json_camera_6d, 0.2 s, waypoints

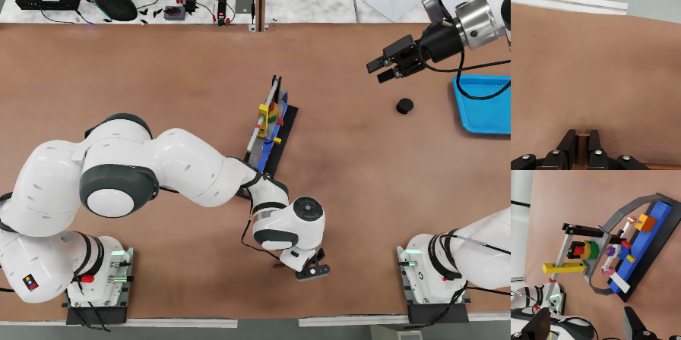R 286 -230 725, -75 29 60, 64 9 76, 70. L 153 313 981, 9 63 77, -98 20 -6, 16. Camera 1046, 0 -36 -93
{"right": {"position": [0.286, -0.230, 0.725], "rotation": [-0.167, -0.952, 0.256, 0.641, 0.092, 0.762], "gripper": 0.070}, "left": {"position": [0.153, 0.313, 0.981], "rotation": [0.188, 0.747, -0.638, -0.978, 0.199, -0.056], "gripper": 0.016}}

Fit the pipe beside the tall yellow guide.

{"right": {"position": [0.286, -0.230, 0.725], "rotation": [-0.166, -0.952, 0.257, 0.641, 0.094, 0.761], "gripper": 0.069}, "left": {"position": [0.152, 0.307, 0.966], "rotation": [0.194, 0.745, -0.639, -0.977, 0.204, -0.059], "gripper": 0.000}}
